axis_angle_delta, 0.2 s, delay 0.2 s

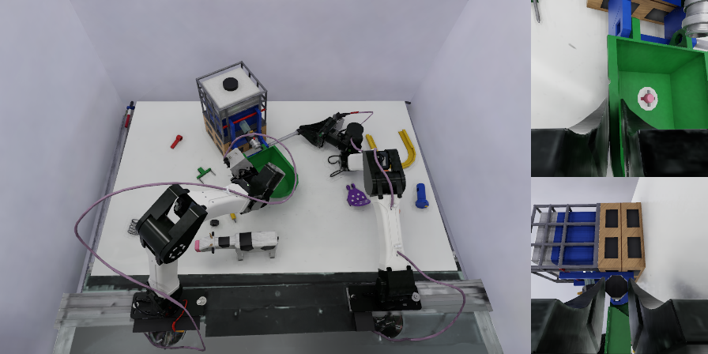R 594 -123 56, 61 79 -1, -2 1 -100, 22. L 375 74 75, 82 24 -52, 47 -80 36, 10. Camera -169 60 981, 52 -3 -86, -3 -100 2

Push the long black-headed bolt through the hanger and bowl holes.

right position: -0.4 1.0 0.4; rotation: -0.19 -0.95 0.25 2.5; gripper: 0.0
left position: 0.2 0.0 -0.2; rotation: -0.66 -0.36 -0.66 0.7; gripper: 0.0
